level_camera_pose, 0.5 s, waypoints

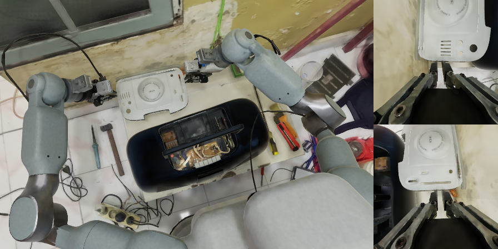R -2 992 428, -53 85 -1, -21 -12 97, 11. L -270 996 372, 43 86 27, 26 16 -95, 11. Camera 1192, 0 97 25, 100 0 0
R500748357447585499479488597011 L432749343543586527526516405011

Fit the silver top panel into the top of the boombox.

R513736350446584494473490596011 L453738335545585528528516405011
